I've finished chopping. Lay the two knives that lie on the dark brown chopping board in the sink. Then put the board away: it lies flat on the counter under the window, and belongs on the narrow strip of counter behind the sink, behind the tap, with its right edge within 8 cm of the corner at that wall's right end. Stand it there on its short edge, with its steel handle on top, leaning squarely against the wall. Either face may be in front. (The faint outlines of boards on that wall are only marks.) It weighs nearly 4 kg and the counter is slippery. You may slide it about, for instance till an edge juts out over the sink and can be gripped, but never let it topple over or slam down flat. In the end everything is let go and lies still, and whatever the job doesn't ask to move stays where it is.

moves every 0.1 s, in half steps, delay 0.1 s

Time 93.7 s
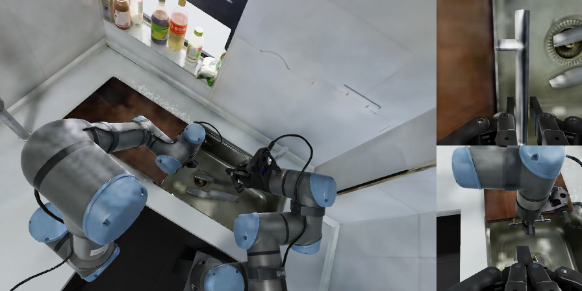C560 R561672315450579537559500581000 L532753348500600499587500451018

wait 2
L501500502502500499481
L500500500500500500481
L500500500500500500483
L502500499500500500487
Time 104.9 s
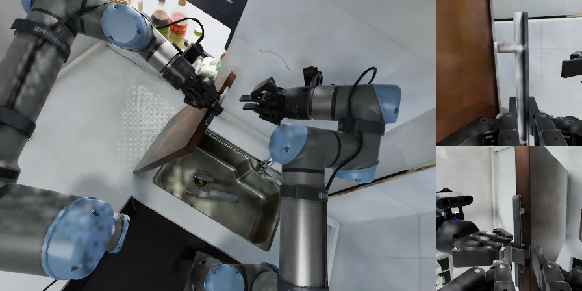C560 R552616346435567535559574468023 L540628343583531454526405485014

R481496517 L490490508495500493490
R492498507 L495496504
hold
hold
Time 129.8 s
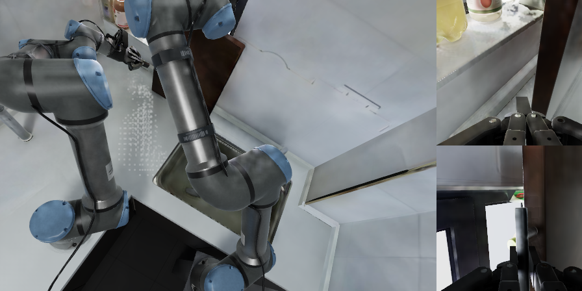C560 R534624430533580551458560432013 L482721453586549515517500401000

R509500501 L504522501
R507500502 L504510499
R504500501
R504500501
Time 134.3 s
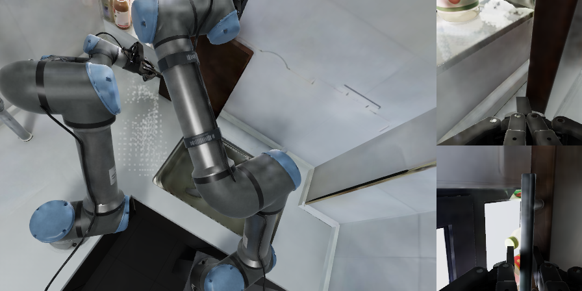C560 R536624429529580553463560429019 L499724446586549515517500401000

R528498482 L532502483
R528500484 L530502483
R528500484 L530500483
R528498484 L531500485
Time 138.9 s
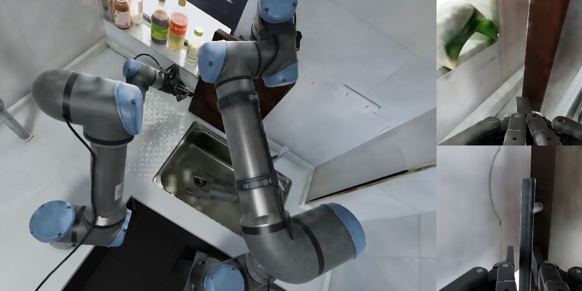C560 R576624407529580553463560429019 L538724426586549515517500401000

R528500484 L528504484
R528500484 L528504484
R528500484 L530504483
R528500484 L531504485
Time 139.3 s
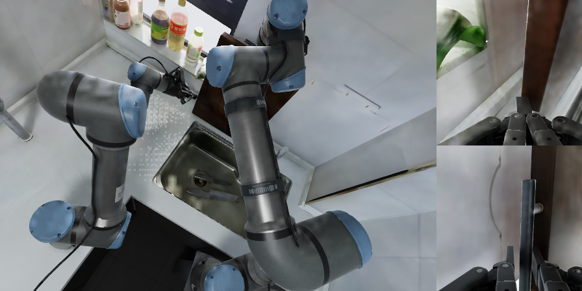C560 R581624404529580553463560429019 L543723423586549515517500401000

R528500484 L531504485
R530500483 L530506483
R528500484 L530504483
R528502484 L528504484
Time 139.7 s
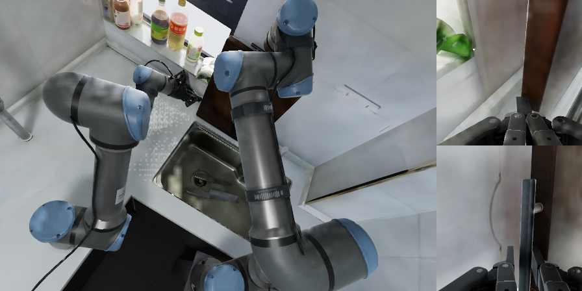C560 R586624401529580553463560429019 L548724421586549515517500401000

R528500484 L528504484
R528500484 L528504484
R529500486 L530504483
R529502486 L531504485
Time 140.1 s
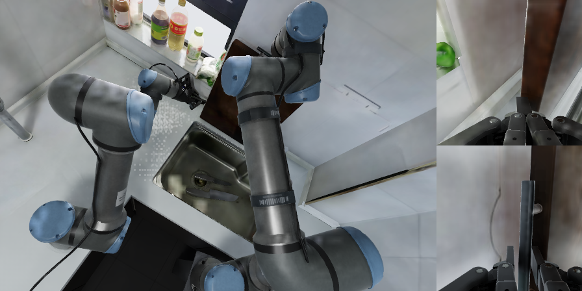C560 R591624398529580553463560429019 L553724418586549515517500401000

R531500485 L531504485
R528500484 L529504486
R528500484 L529502486
R529502486 L531502485
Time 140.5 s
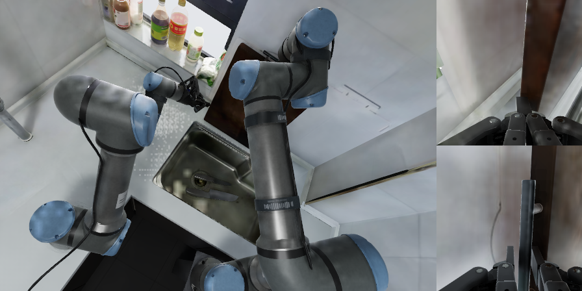C560 R596624396529580553463560429019 L558724415586549515517500401000

R529500486 L531502485
R529500486 L531502485
R528500484 L529502486
R529500486 L531502485
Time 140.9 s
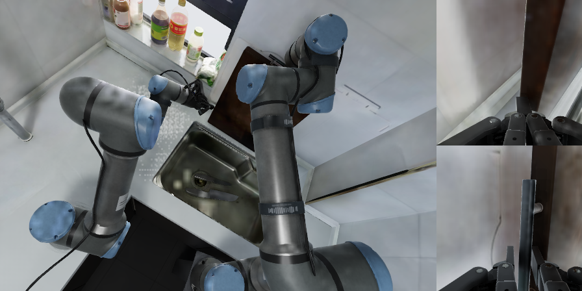C560 R601624393529580553463560429019 L563724412586549515517500401000

R529500486 L529502486
R529500486 L531502485
R528502484 L529502486
R528500484 L531504485
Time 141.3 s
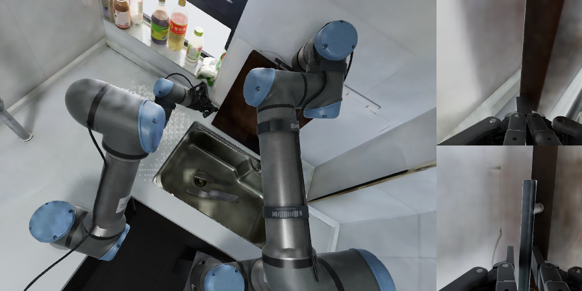C560 R606624390529580553463560429019 L569724410586549515517500401000

R529500486 L529504486
R529500486 L529502486
R529502486 L529502486
R521500488 L521502488
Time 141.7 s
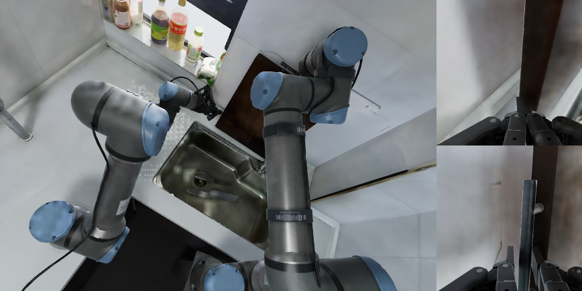C560 R611624387529580553463560429019 L573724407586549515517500401000

R514500493 L516502492
R506500498 L508502497
L506502498
hold
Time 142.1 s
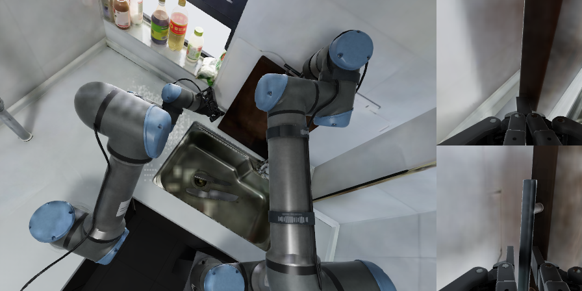C560 R613623387529580553463560429019 L575724406586549515517500401000

hold
R504502499 L504502499
R507500495 L508502497
R516500492 L516502492
R521500488 L521502488
R527500486 L526500484
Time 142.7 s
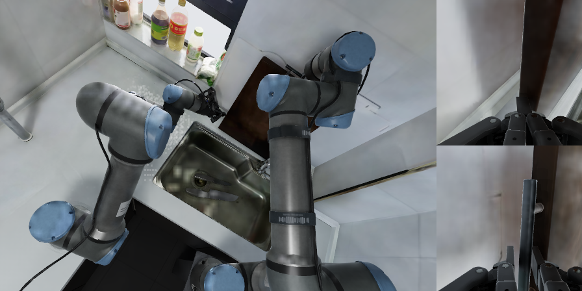C560 R615623386529580553463560429019 L578724405586549515517500401000

R527500486 L526500484
R529500486 L529500486
R529500486 L529500486
R529500486 L529500486
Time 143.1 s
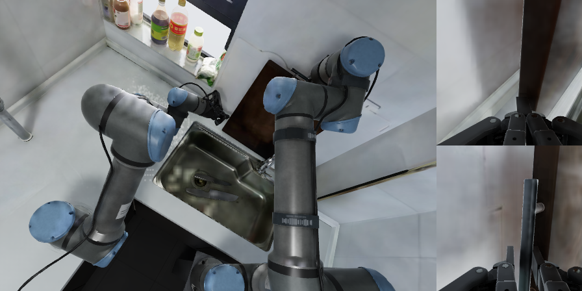C560 R620624383529580553463560429019 L583724402586549515517500401000

R529500486 L528500484
R528500488 L529500486
R528500488 L529500486
R528500488 L527500486
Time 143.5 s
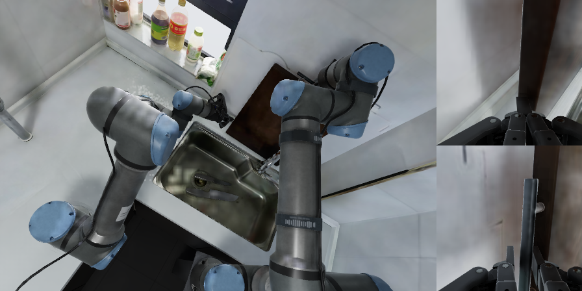C560 R625624381529580553463560429019 L588724399586549515517500401000

R529500486 L526500484
R529500486 L528500484
R529498486 L528500484
R530498488 L529500486
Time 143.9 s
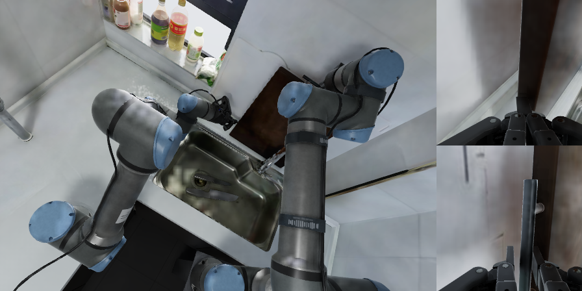C560 R631624378529580553463560429019 L593724397586549515517500401000

R529500486 L527500486
R529500486 L529500486
R527500486 L528500484
R527498486 L529500486
